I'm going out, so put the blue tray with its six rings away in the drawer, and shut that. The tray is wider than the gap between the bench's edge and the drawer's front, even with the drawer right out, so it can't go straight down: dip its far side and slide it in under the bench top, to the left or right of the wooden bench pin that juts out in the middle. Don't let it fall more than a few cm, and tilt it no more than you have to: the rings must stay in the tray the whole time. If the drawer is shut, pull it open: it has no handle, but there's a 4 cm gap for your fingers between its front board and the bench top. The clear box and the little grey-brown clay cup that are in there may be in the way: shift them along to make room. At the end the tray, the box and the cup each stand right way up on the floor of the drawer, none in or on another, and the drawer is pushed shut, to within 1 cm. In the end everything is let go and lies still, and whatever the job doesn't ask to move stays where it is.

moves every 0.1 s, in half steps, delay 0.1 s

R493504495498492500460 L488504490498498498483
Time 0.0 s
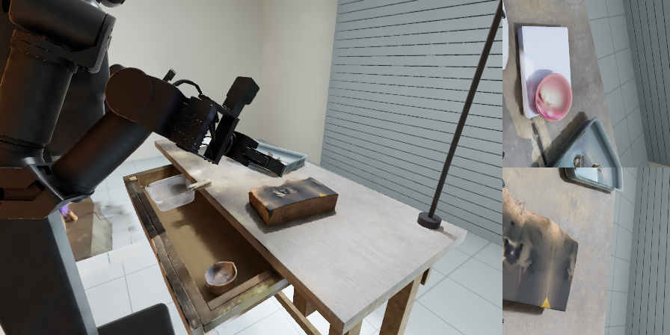C522 R513561405559558557568503427103e401550358 L438562553579559518522501402103e337552486

R487510488498486500460 L475508479493496495483
R483518479496484503460 L460514463488492492486
R481520475496482503460e491472447 L448518456486490493493
R483518477496482503472e493470444 L448522456486490493500e410444437
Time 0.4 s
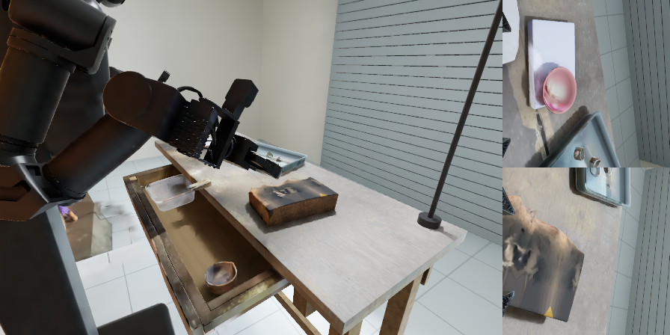C522 R510562404552558563576503435061e400548353 L433563548581556517525494403087e333550476

R484522471495482503482 L439526459489488496500e384418450
R481518477495480503492 L430530457487488498500
R481520475495482503500 L429532451485490499500
R489512484498490500500 L451528469490494500500e427416480
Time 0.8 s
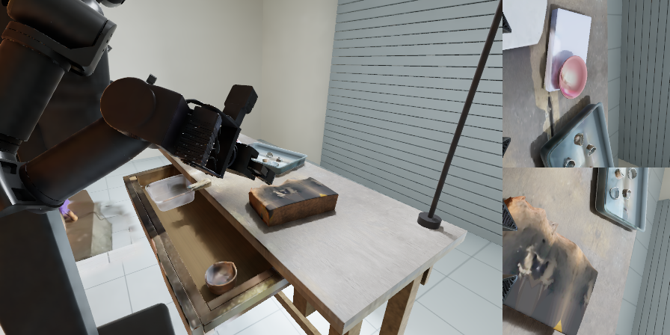C522 R506565400542560568584502446039e399543344 L424565539584551519531484406086e315535465

R489514484498488502500e497476466 L450530467490494500500e441416479
R483514485496482503500e504470458 L448524456487494497500
R482520473494480501500 L436532448483490497500
R487512484498488502500 L456524466489492498500e458418496
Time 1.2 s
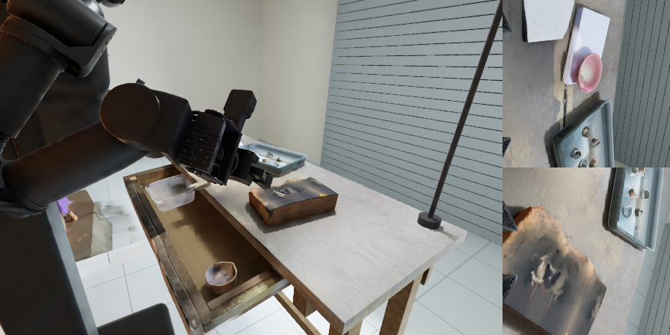C522 R503568397533562571590502456039e399539338 L415568532585548520535476409086e304518459

R488514482496490503500 L456526464489494498500e470426494
R483514485496482503500 L450524453487494495500
R481518479496480503500 L440528447483490495500
R489512484498490502500 L461520467489492498500e481440508
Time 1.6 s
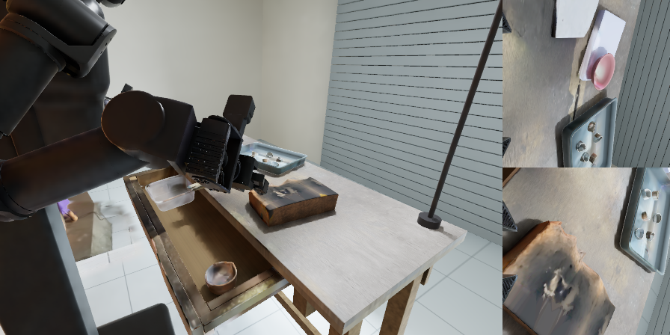C522 R500570395526563573594502465039e400536335 L408571526586546521537469412086e298504456

R489514484498490502500 L460520465489494498500e485448507
R483516485498482500500 L452520453487494495500
R481520479496480503500 L441526449484490493500
R489512486496488503500 L461518469489492496500e490464510
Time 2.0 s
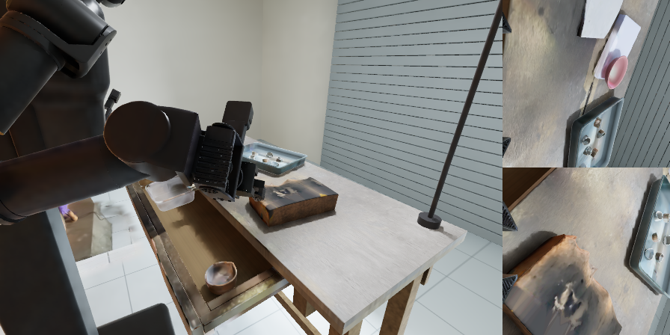C522 R497573391516564575597502478039e402534331 L398574517587543522541459418086e296493454

R491514487498488502500 L463520467489494498500e489468517
R485518487498482502500 L456516454489494494500
R482524481496480503500 L443524448484490493500
R490514490498488500500 L463516471491492496500e495482513
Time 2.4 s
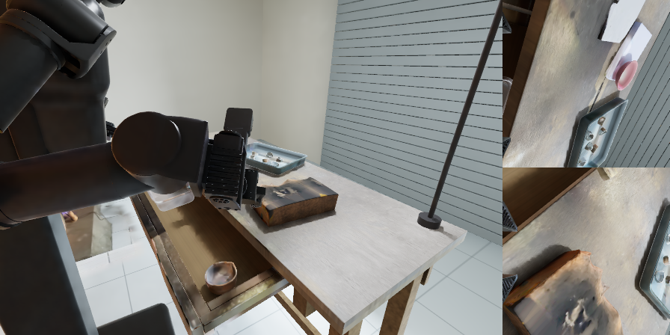C522 R494576388506566575599503489039e405532329 L390577509588541523542451424086e296487454

R492516489498488502500 L463516471491492496500e489484525
R485522485496482503500 L456516454486494493500
R486526482496480501500 L444526446484492493500
R492516489498488500500 L465516470491494496500
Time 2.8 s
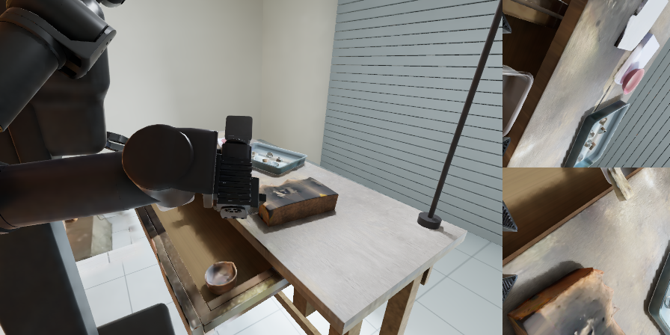C522 R492579386497567574600504501039e408530327 L382580502589538525544443430086e295484455

R494518489498488502500e523480481 L468518472491492496500e491500524
R489524488496480503500e534476477 L459518461488490490500e488506529
R486534480495478503500 L452530445482490491500
R484540481496476503500 L457536450479486488500
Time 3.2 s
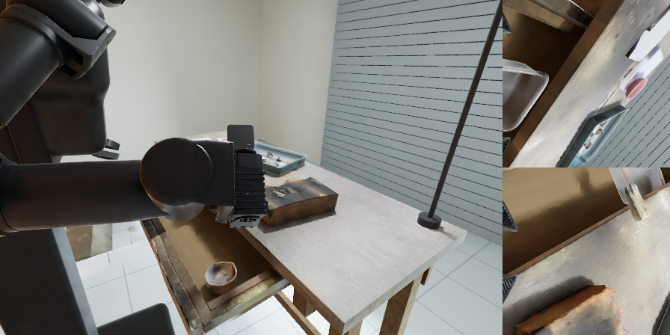C522 R490583383488569572599505513039e414527324 L373584495589535528545435438086e295485456

R488548480496472503500 L462542455476482484500e501540506
R493534487496482503500e544480487 L478530472483488489500e493532524
R498538488496482503500e553476487 L492532471483492487500
R488556480495472503500 L490542473478486484500
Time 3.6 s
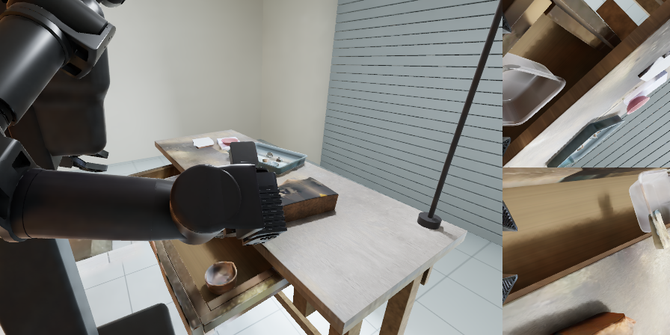C522 R488590381477569568596506526039e421526323 L367590488589532532545425451086e295489456

R487566478495470503500 L496554472474482483500e508560509
R494564483496470503500 L504552479476480480500e508564517
R500552488496476503500e570504524 L515554483476484480500
R504542491496480501500e564498522 L520556486474484481500
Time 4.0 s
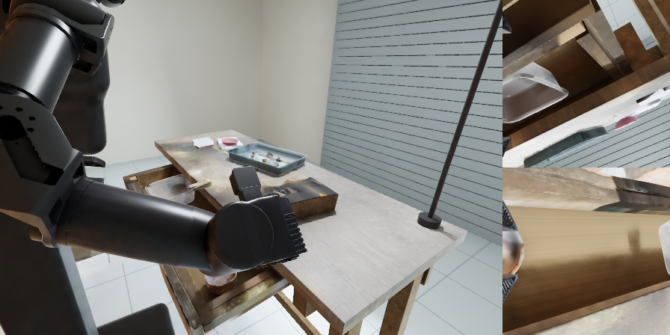C522 R484604376461571559587509548039e434527326 L365600483588527540539412474086e297501457

R502522491496488501500 L519554492476482480500
R502508498 L519550494478482482500e521560514
L516532497485488489500e510544527
Re514480491 L519526492488494490500
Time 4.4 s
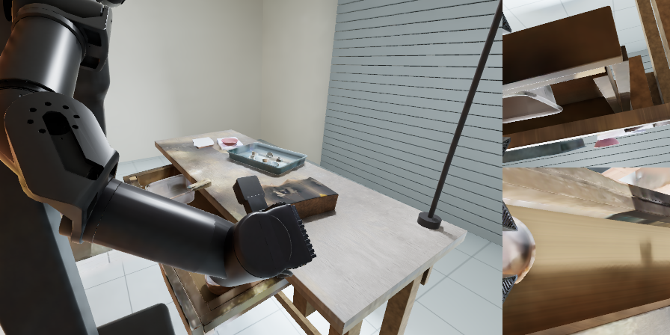C522 R485608375457572555584510553039e441526328 L367610481585523547530405494086e301512458

Re518478490 L513526495488494490500
R497502495 L512526498490492490500
L508522498492492491500e510530520
L508516498493494495500e505524525
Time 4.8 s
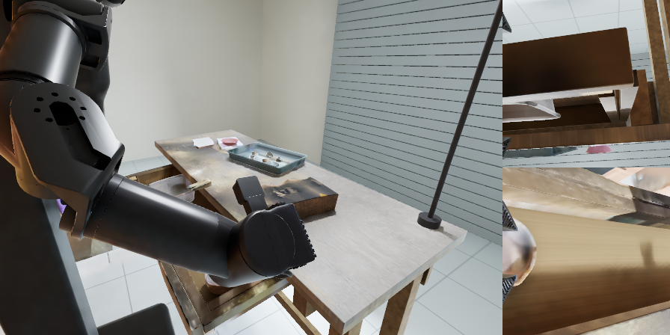C522 R485608375456572554584511554039e442524327 L368615480584522550523403503086e303518460

L511510496495500495500
Re515482493 L507510496495498495500
Re515482493 L505512497495496497500
R499502496 L506512499495496497500e506518517
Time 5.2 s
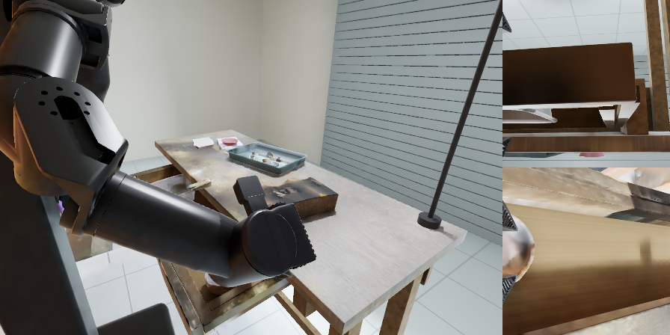C522 R485608375457572555584510553039e443523326 L370618480583521551520402508086e304522463

L506512499495496495500e507520523
L507508496
L506504499
hold
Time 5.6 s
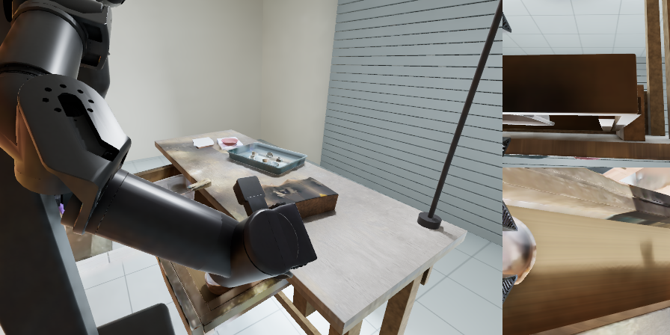C522 R485608375456572554584511554039e444522326 L370620479583521553518402511086e306525465

hold
hold
hold
L517504511
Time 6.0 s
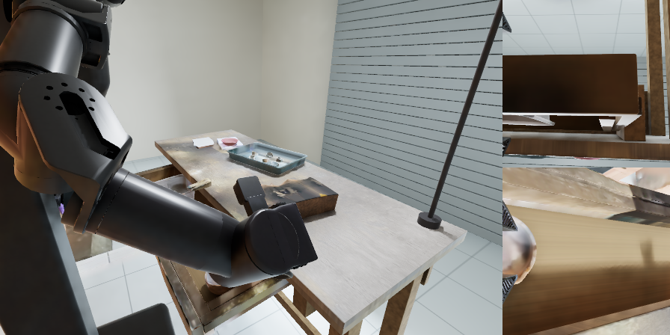C522 R485608375456572554584511554039e444522326 L370620479583521553517402511086e306525465

L535506523498500500500
L547504531
L545504530
L529502521
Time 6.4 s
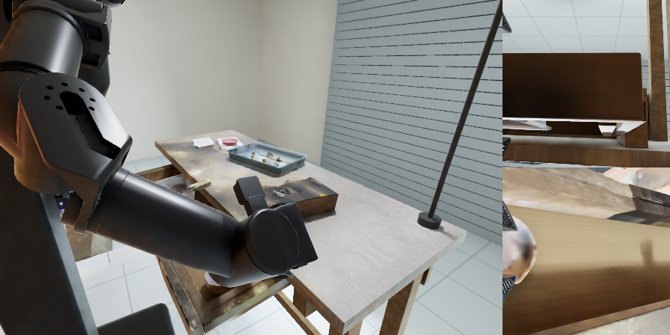C522 R485608375456572554584511554039e444522326 L377621483582522552518402512086e306526467

L526502517e503512524
L524504518e503514526
L529502514
L518502511
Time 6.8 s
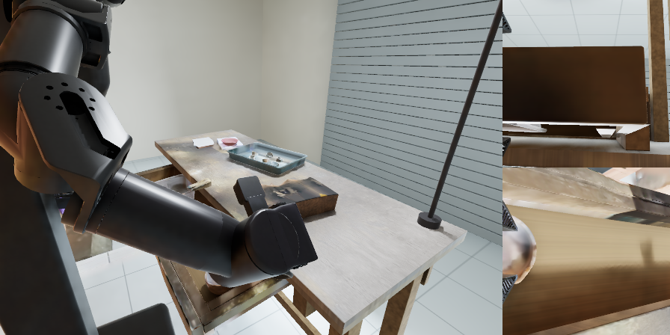C522 R485608375456572554584511554039e444522326 L382622487582522552518402512086e307529470

L514502507
L512502508
L514502507
L512502508e502508518
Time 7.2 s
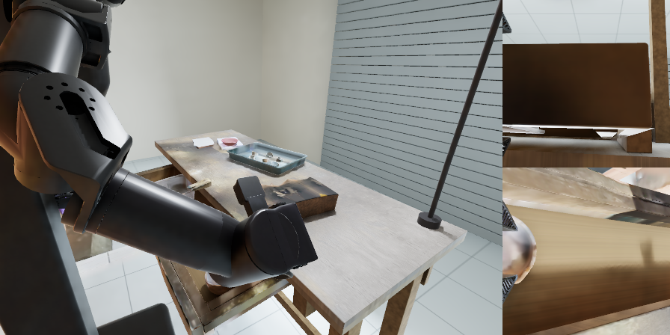C522 R485608375456572554584511553039e444522326 L384623488582522552518402512086e308530471

L512500508e502508520
L516498507
L511500506
L507500503
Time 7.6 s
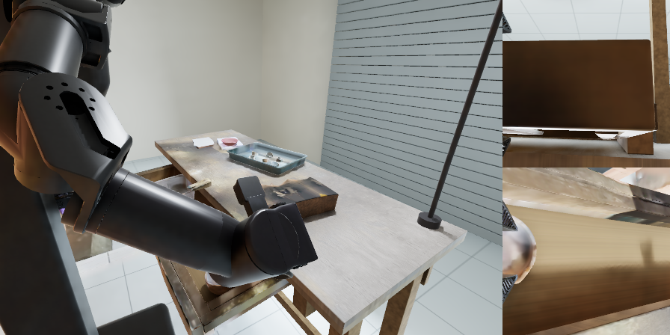C522 R485608375456572554584511553039e444522326 L386623490583521552518402512086e309531474

L502500502
hold
hold
L500500502498500500460
L500500502498500500460
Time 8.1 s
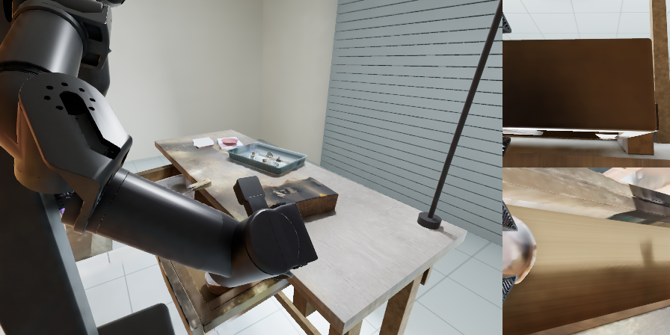C522 R485608375456572554584511553039e444522326 L387623490583521552518402512083e309532474

L500500500500500500460
L500498500500500500460
L500498500500500500460
L500498500500500500460
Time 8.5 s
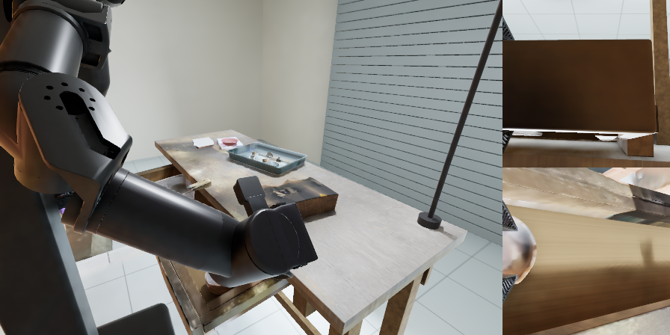C522 R485608375456572554584511553039e444522326 L387624490582522552518402513073e309532474

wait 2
L495500497
L491502494
L486504491
L483504489
L481504488
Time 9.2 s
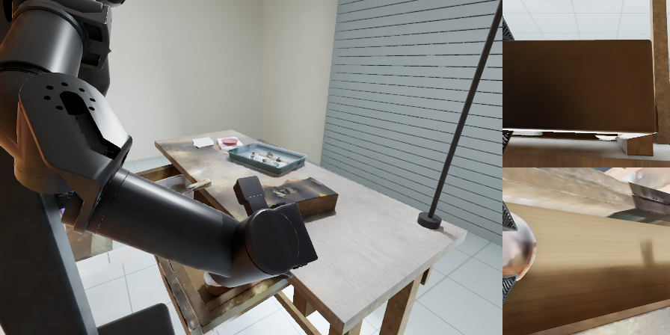C522 R485608375456572554584511553039e444522326 L386624490583521552518402512073e309532474

L481504488
L483504489
L486504491
L483504489e502504508
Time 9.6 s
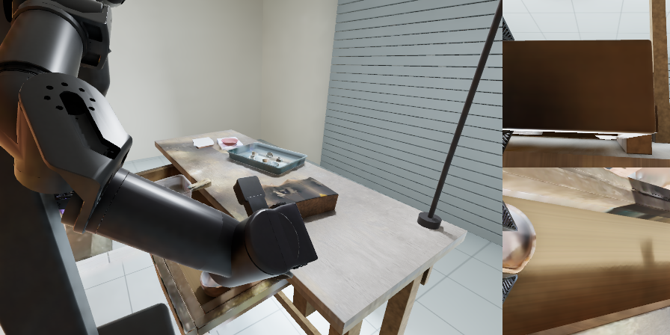C522 R485608375456572554584511553039e444522326 L384623488583521552517402512073e309531473

L483504489e502504510
L486504491
L486504491
L488504492
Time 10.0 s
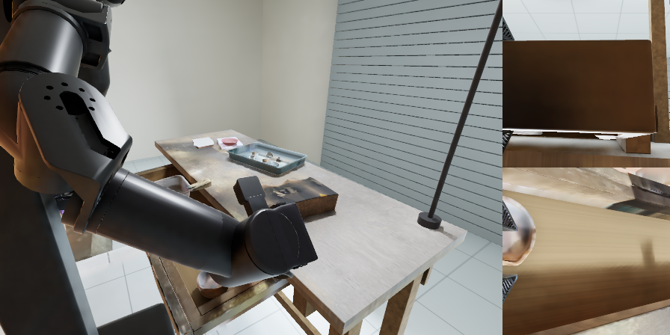C522 R485608375456572554584511553039e444522326 L382623487583521552517402512073e309532474

L491504494
L493504495
L493504495
L493504495
L493504495
L493504495
L493504495
R491516508 L493504495
R485530515 L493504495
R484524513 L493504495
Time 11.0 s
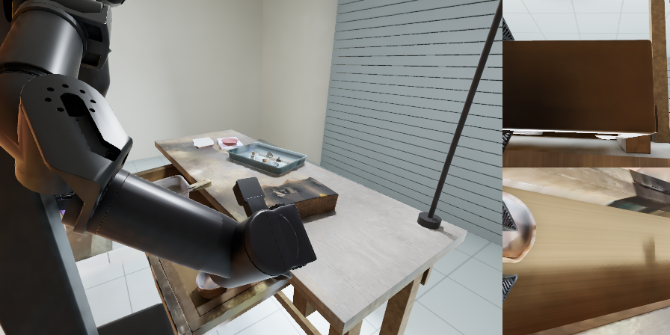C522 R485609375457572554584510553039e444522326 L382623487583521552517402512073e309532474

R490520512 L493504495
R492524510 L493504495
R490526512 L493504495
R493518507 L493504495
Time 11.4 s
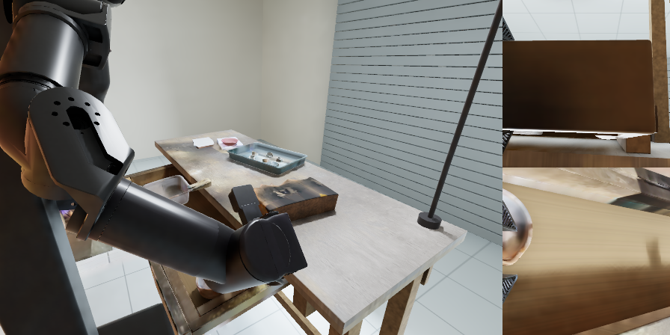C522 R482615378456572554584510553039e443526329 L382623487583521552517402512073e309532474

R495512507 L493504495
R495512505 L493504495
R495514505 L493504495
R497514505 L493504495
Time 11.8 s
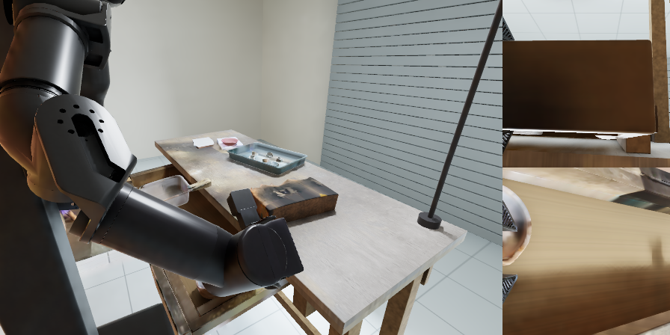C522 R481617379456572554584510553039e443527330 L382623487583521552517402512073e309532474

R497512505 L493504495
R495512505 L493504495
R496510503 L493504495
R498504502 L493504495
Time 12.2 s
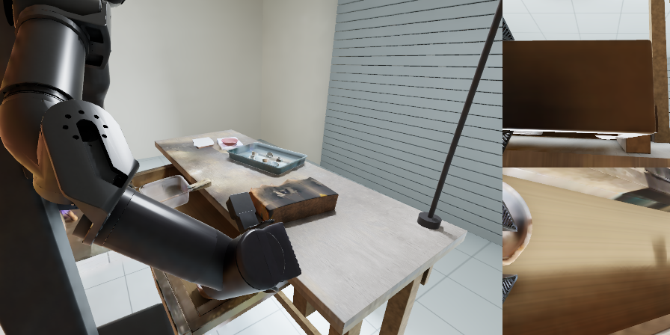C522 R481619380456572555584510553039e443529331 L382623487583521552517402512073e309532474

L493504495
L493504495
L493504495
L493504495
L493504495
L493504495
L493504495
R498502500502500500462 L493504495
R498500500502500500462 L493504495
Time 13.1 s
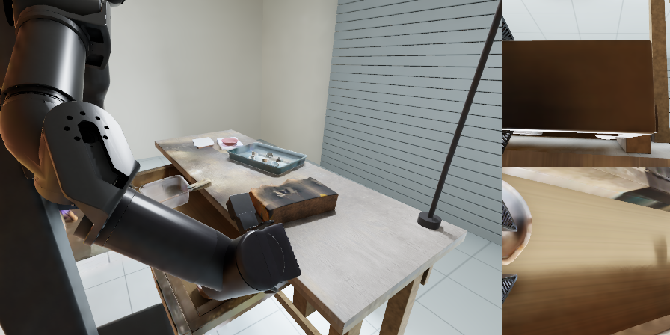C522 R481620380456572555584510553033e443529332 L382623487583521552517402512073e309532474

R500500498500500500472 L493504495
R502502500500500500484 L493504495
R502502500500500500484 L493504495
R502502500500500500484 L493504495
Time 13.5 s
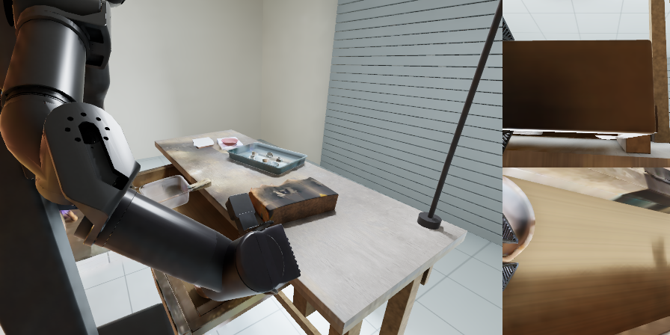C522 R480620380456571555584510554017e443529332 L382623487583521552517402512073e309532474

L493504495
L493504495
R502480500 L493504495
R502460500 L493504495
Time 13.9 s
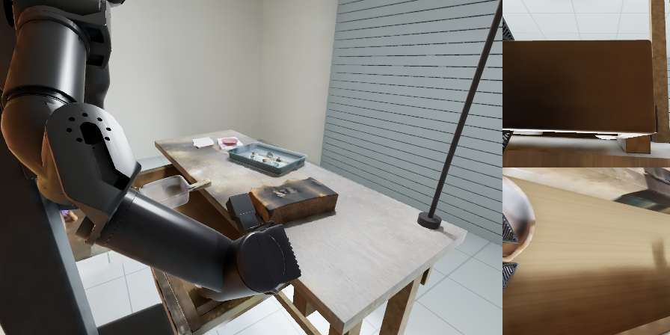C522 R480619380456571555584511554017e444529332 L382623487583521552517402512073e309532474

R500470498 L493504495
R497492496 L493504495
L493504495
L493504495
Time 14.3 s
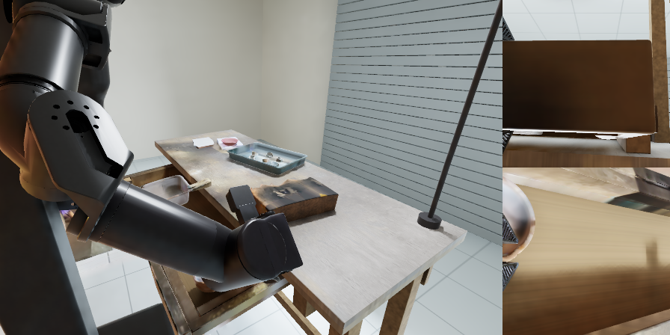C522 R481615380456571554584510554016e442526328 L382623487583521552517402512073e309532474

L493504495
L493504495
L493504495
L493504495
R489498517 L493504495
R478498533 L493504495
R465498548 L493504495
R458500554 L493504495
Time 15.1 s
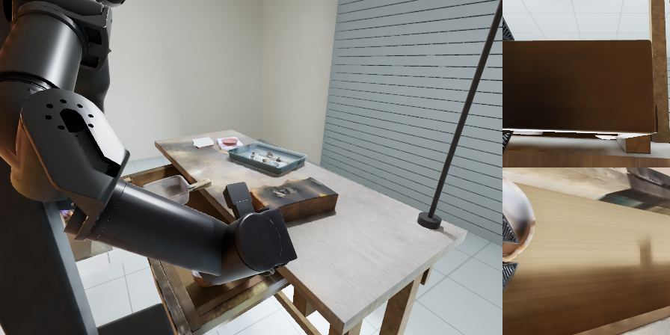C522 R478615385456571555584510553016e441525327 L382623487583521552517402512073e309532474

R454498556 L493504495
R455498558 L493504495
R457498560 L493504495
R455498560 L493504495
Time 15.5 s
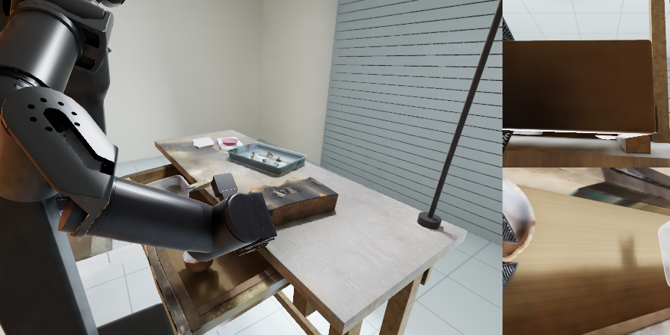C522 R470615397457571555584510553016e437524325 L382623487583521552517402512073e309532474

R467500539 L493504495
R468498541 L493504495
R464500552 L493504495
R454498565e475520509 L493504495
